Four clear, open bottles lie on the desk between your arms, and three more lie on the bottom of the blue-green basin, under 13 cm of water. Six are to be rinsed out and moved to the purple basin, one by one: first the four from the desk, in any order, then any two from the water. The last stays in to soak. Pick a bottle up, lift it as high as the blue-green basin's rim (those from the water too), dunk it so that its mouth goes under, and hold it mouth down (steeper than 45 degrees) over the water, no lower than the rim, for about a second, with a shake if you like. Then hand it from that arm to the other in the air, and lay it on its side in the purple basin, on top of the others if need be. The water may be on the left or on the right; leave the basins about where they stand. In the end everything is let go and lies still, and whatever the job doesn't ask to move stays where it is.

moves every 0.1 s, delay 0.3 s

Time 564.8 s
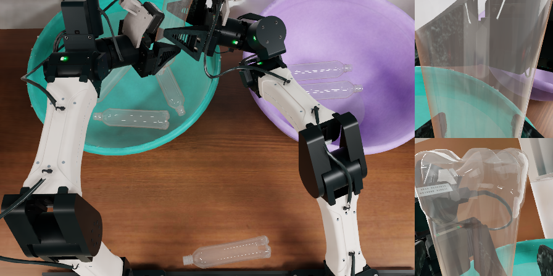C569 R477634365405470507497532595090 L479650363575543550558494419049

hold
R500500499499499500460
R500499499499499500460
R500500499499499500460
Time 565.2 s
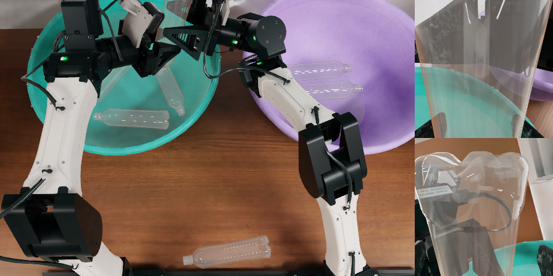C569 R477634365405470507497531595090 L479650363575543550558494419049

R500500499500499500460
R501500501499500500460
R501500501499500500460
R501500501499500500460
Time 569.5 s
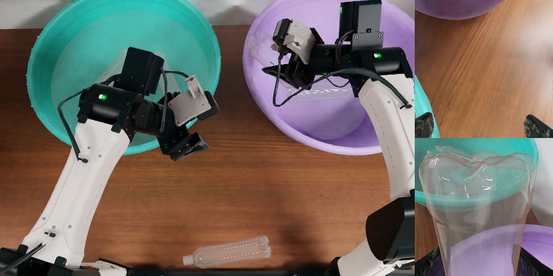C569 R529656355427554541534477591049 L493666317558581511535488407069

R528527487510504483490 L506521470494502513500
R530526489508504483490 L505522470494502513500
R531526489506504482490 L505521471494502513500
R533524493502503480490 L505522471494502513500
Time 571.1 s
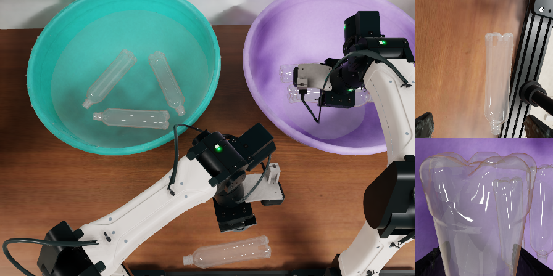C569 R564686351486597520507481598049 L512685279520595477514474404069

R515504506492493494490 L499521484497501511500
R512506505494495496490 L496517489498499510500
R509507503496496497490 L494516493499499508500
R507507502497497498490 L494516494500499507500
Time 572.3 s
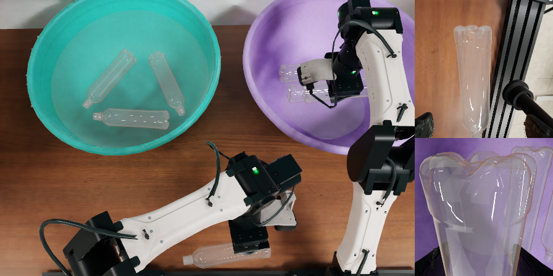C569 R573692355500600499492501600049 L516694269507595470513469406069

R502502499 L493512500501499505500
R502502498 L492511500501499505500
R502502498 L492511500501499505500
R501502498 L494508500501499504500
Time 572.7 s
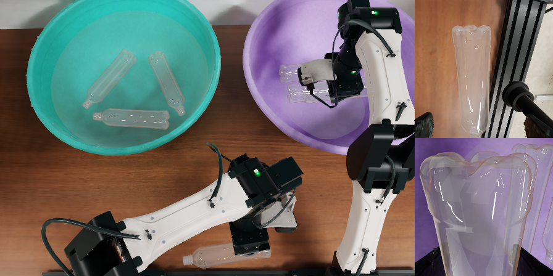C569 R573692355500600499492501600049 L516694268507595470513469406069

R500502499 L497505500
R499502499 L498502500
R499502499
R499502499
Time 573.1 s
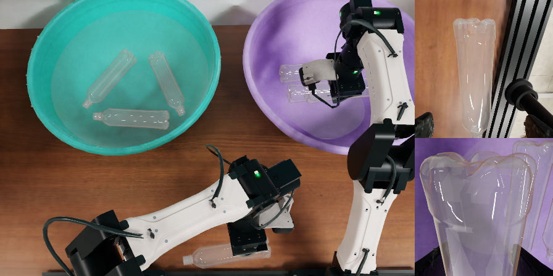C569 R574692355500600499492501600049 L515697268504595470515470406069

R499502499
R499502499
R499502499
R499502499
R499501499
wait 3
R500513499 L501513497
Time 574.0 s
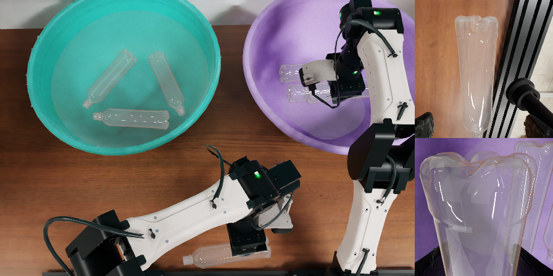C569 R574693355500600498492502600049 L514697268503596471515471406069

R500526500 L502525494
R500532500 L500533491
R500528501 L499535490
R500522501 L499534491
R501514502504500499490 L499529492
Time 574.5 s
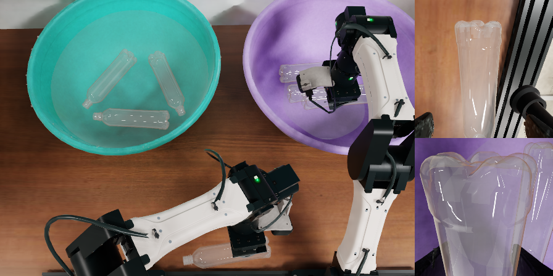C569 R574701354499600495492505599049 L515702268504596472514471405069

R501508503504500499490 L499524493
R501500504504500499490 L499514495
R501499505505500499490 L499512496
R501500506505500499490 L500511497
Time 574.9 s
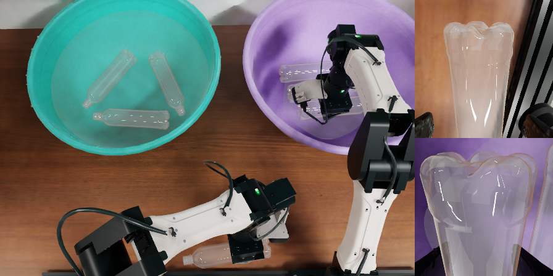C569 R573714353499600493491507599049 L515715265504596471514471405069

R501500504504500499490 L500512496
R501498505504500499490 L499511496
R501498506504500499490 L500510497
R501499506504500499490 L500509497
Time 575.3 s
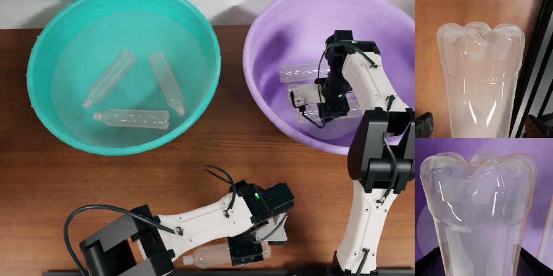C569 R573717353499600493491507599049 L515718264504596471515471405069

R501501505504500499490 L499509497
R501501504503500499490 L499508497
R501498504 L500505498
R501496504 L500503498
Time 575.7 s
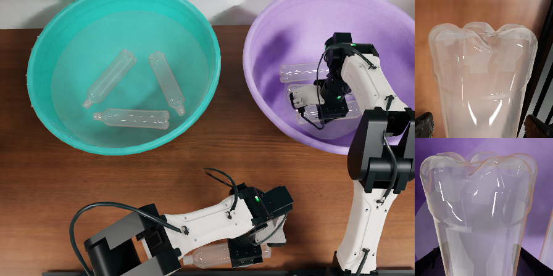C569 R573719353499600494491506599049 L515721264503596471515471405069

R501496504 L500501498
R501496504
R501495504
R501495504
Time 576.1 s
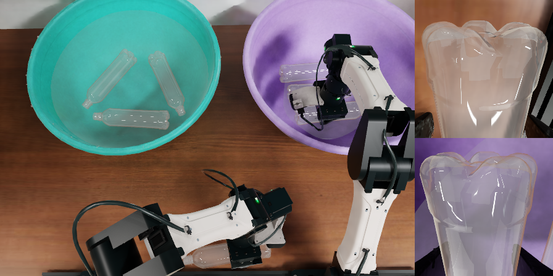C569 R573720353499600495491505599049 L515722263503596471515471405069

R501495503
R500496502
R500496502
R500496501
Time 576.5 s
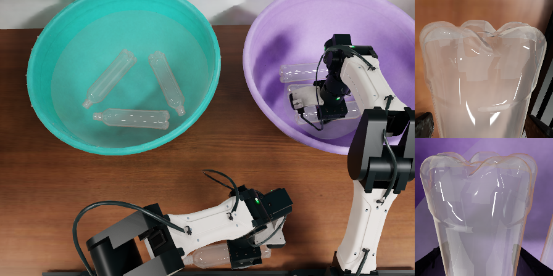C569 R574720353500600495491505600049 L515722263503596471515471406069

R500496501
R500496501
R500496501
R500496501
R500496501
R500497501
R500497500
R500498500
hold
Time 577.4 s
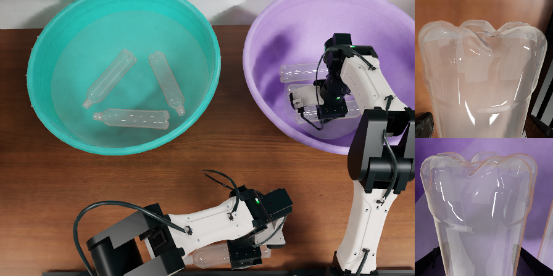C569 R574720354500600496491504600049 L515723263503596471515471406069

hold
hold
hold
R500500500500500500515 L501500500500500500460
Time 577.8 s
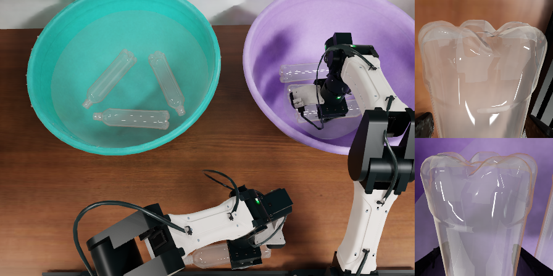C569 R574719354500600497491503600049 L515723263503596471515471406069

R500500500500500500515 L501500500500500500460
R500500500500500500513 L501500500500500500460
L501500500500500500460
L501500501500500500460
L501500501500500500460
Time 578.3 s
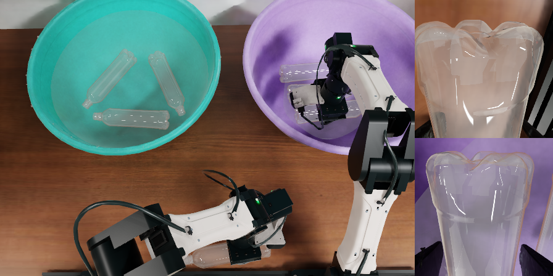C569 R574719354500600497491503600062 L515723263503596471515471406050

hold
R499478500 L500477505
R498456500501501501500 L499454509
R492439506507505503500 L503436518502497493490
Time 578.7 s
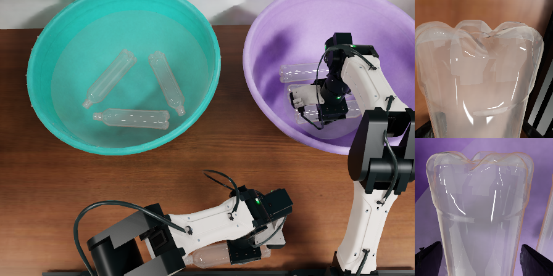C569 R574719354500600497491503600063 L515723263503596471515471406049

R487434512514509505500 L508426526505494485490
R480438509516513508500 L504422529506491481490
R474445506515516511500 L501423528506490481490
R469448505514517512500 L498424527506490482490
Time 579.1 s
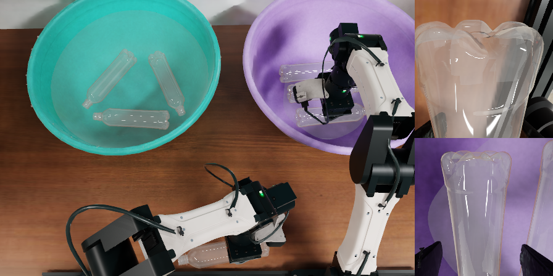C569 R574707353500600498493502600063 L513711264499595468519469407049

R466450504513518513500 L497424526506490482490
R475467504508514511500 L499446518505493486490
R484483504505509508500 L500468510504497490490
R491495504501505506500 L499485503502500494490
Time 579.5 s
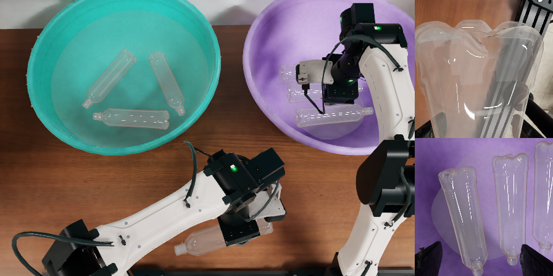C569 R568688355495599516508484598063 L512689272516595473526470408049

R493500504500503504500 L498489503502500496490
R493500504500502504500 L498489503502500496490
R493500504500501503500 L498489503503500496490
R494501504 L499489502503500496490
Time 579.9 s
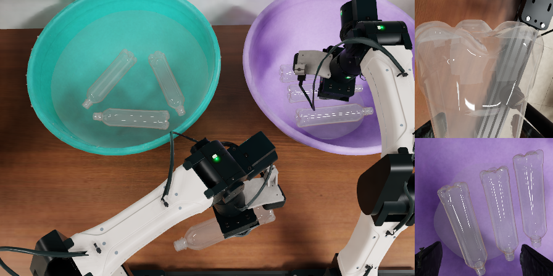C569 R565681355491597523517479596063 L512681275524594475528469409049

R496502503 L500491502502500497490
R497504501 L500495502
R499505501
R500506501
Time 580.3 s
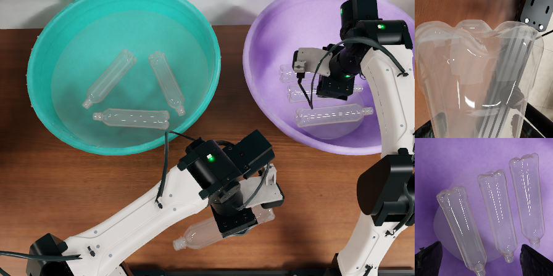C569 R563680355490597524519478596063 L512679275526594477527470409049

R500506501
R500505500
R500503500
hold
